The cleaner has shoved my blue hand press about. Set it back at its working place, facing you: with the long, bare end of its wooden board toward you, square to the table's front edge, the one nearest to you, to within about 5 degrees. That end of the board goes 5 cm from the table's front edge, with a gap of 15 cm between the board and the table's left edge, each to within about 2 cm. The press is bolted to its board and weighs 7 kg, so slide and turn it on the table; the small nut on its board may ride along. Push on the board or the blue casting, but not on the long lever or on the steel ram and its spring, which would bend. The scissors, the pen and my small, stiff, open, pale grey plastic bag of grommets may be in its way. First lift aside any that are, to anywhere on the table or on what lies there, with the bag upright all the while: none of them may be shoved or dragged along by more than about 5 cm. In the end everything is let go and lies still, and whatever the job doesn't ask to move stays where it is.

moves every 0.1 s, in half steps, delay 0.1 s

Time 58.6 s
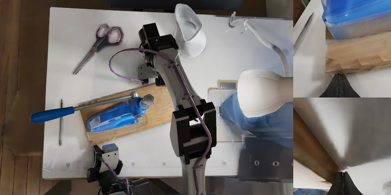C578 R560744307547588492503507600000 L492745248467549580593532519000

R532508386449512480500 L477468554524494496500
R532506386449514480500 L479468553525494493500
R531506384450514482500 L479468555525494493500
R531506382448514483500 L481466555527494491500
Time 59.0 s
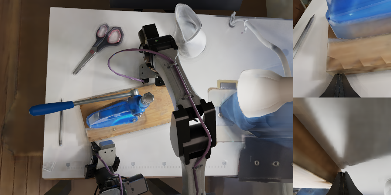C578 R561744307550586492508505600000 L490745251468549581594530519000

R530508380448514483500 L484466556526492489500
R530506378448514483500 L486466556527492487500
R529506376448516483500 L488464555527492487500
R527506375448516485500 L492464554527492485500
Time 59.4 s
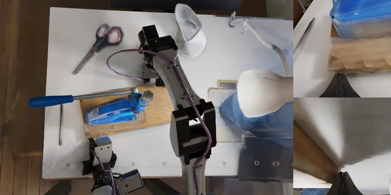C578 R563744306553585491513502599000 L488746254470548582594527519000

R527504375447518487500 L494464555526490483500
R524504374447516487500 L496464557526490481500
R524506374446518490500 L498464556525490479500
R524506372446518490500 L500464556525492477500
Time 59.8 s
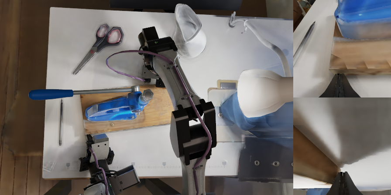C578 R564744305555583491519499598000 L487746257471546584595525519000

R521506370446518492500 L502466555524492475500
R521506368444520492500 L506468554524492475500
R521506368445520494500 L509468556522494473500
R519506369445520494500 L512470555521494472500
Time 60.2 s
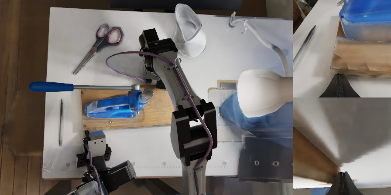C578 R565743303557582490524496597000 L485746260473545585596522519000

R518506367445520494500 L515470556521496470500
R518506367445522496500 L517470557521496470500
R516506365443522496500 L521470556520498468500
R516508365444522498500 L526468557520498468500
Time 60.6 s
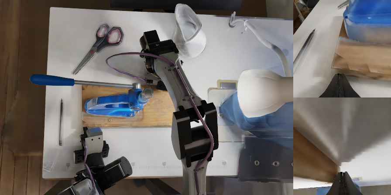C578 R567743302557581488529493595000 L484746263475543587596519518000

R514508366444522498500 L527468557520500466500
R514508364442522501500 L530468558520502466500
R512508364442522501500 L534468557519504464500
R510508365442522501500 L536466557519504464500
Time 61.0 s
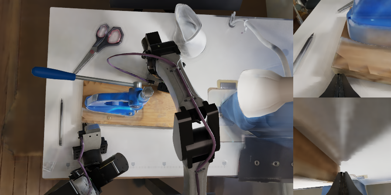C578 R568742300557581487534491594000 L484746266477542588597515518000

R509508363443524503500 L538466556519506462500
R507510364441524503500 L540466558519508462500
R507510362441524505500 L541464560519510462500
R505510362441524505500 L543462559519510462500
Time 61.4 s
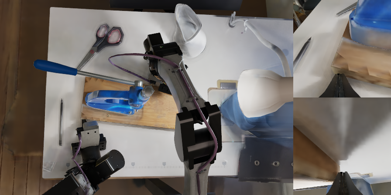C578 R569742298557581485539489591000 L483746269479540589598511518000

R502510361442524507500 L544462559519512462500
R500510361442524507500 L546460558519512464500
R500510361440526508500 L549458559521514461500
R499510362440526510500 L551458561521516461500
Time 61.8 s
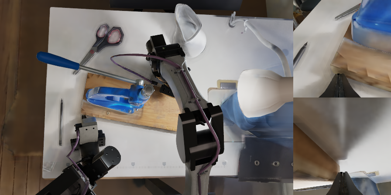C578 R570742296556581483544488589000 L483746272482539590598507517000

R496510360440526510500 L554456562521518461500
R494508359441526512500 L555454560521518463500
R492508359441526512500 L557454559521520463500
R488508360440526514500 L557452559521520463500
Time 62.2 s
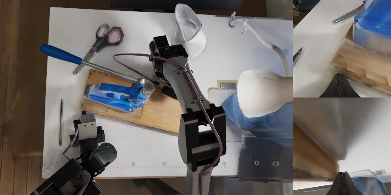C578 R572742294554582480550487586000 L484747275485537591599503515000

R488508360440526514500 L560452561523522463500
R486510361440526516500 L560450563523522463500
R483510360438526516500 L562450562523522463500
R482510362438526516500 L562448562522524465500
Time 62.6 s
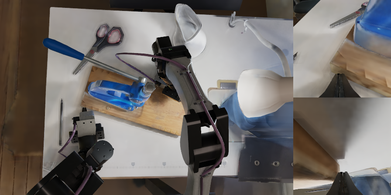C578 R572742292552583478555487583000 L484747278488535593599499513000

R480510363439526518500 L563448564520524468500
R480512361439526518500 L563448566522524467500
R477512359439526520500 L565448566524524465500
R500500500500500500500 L500500500500500500500
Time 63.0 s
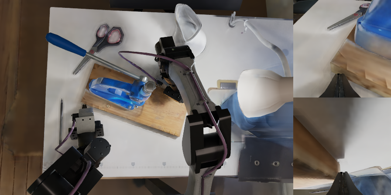C578 R573741291549584476560487579000 L484747281490535593599498512000

R500500500500500500500 L500500500
R499502496 L499502490
R500504494 L498500492
R500504494 L500500492
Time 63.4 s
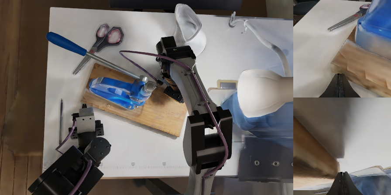C578 R573741291548584477561487579000 L484746281489534593599499512000

R498504494 L500500494
R498504494 L500500494
R498504494 L500500494
R500504494 L500500494
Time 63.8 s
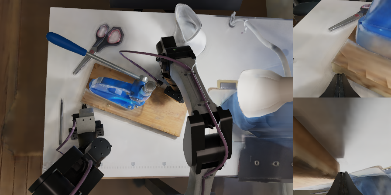C578 R573741291548584477561487579000 L484746281489534593599499513000

R500504494 L501500496
R498504494
R498504494
R498504494
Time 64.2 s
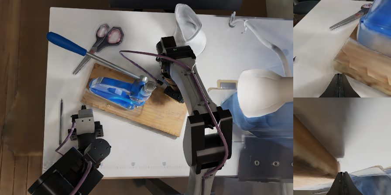C578 R573741291548584476561488578000 L483747280489535593599498513000

R501504496
R501504496
R501504498 L505492497501504498500
R501506498494498502500 L509484494502506499500
R502506501490494503500 L513466493502514499500
R502508506488490503500 L521448494506522498500
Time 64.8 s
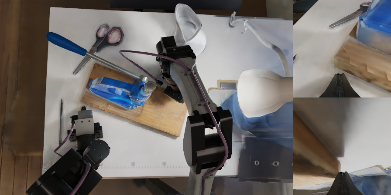C578 R573741291548584476561488579000 L483747279491537593599498510000

R504512507486488504500 L526432514512530497500
R505516505486488504500 L532424533517534495500
R507516504486490504500 L533428547520534497500
R509516502486490504500 L532432550524530496500
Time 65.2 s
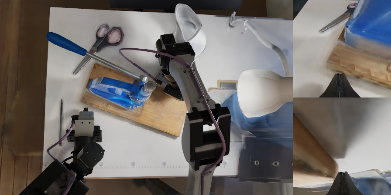C578 R572742292547584474557494582000 L485742278504538592600498497000

R507514502488492501500 L534436543524526496500
R506512498490492501500 L534432543527522493500
R506512498490494501500 L532432543527518493500
R505510497492494502500 L528428544529516492500
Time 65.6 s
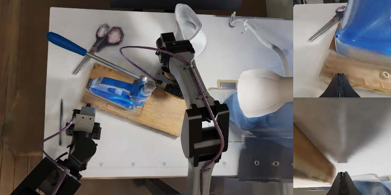C578 R573743293547584472554498584000 L488740282515538591599499484000

R506510498492494502500 L524430543529514492500
R506512498494496502500 L521432542528512490500
R506510498494496500500 L518436537527508491500
R505512497494496500500 L516436537527506491500
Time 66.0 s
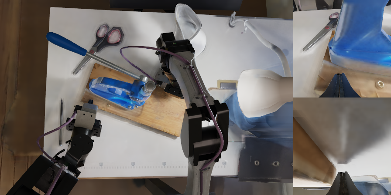C578 R573743293547583471552500585000 L490738285522535591597499477000

R503512497492496500500 L516438537527506493500
R503512497494496500500 L512438536525504493500
R503510497494496502500 L511442532525502493500
R503508497 L508448529523500494500
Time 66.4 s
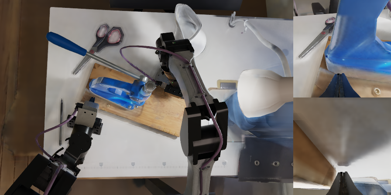C578 R573744293547583470551502586000 L491736286525533591597498474000

R503508497 L507448527523500492500
R505508497 L505448528523498492500
R505508497 L503450528521498492500
R503508497 L502456524519498495500
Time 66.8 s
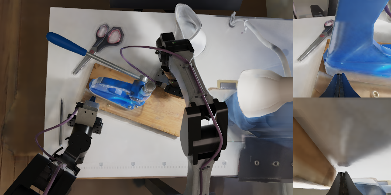C578 R573744293547583470550503587000 L492734287526530592596498473000

R503506497 L502468516514498496500
R501506498 L502478508510498497500
R501506498 L501490504
R501506498 L500496500
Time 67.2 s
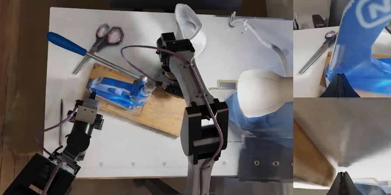C578 R573744293547583470550503587000 L492730290527523594596498473000

R501506498
R501506498
R501506498 L499504498
R501506498 L498504499
R501506498 L498504499
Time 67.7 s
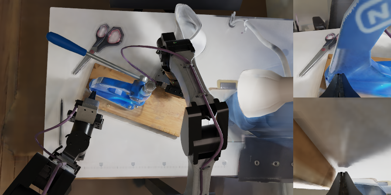C578 R573744293547583470550503587000 L492729290526522594596498473000

R501504498 L498504499
R501504498 L499504498
R501504498 L499504498
R501504496 L499504498
R501504496501500496500 L501504502
R498504494500502494500 L503506505
R494504479498502492500 L506498515499500498500
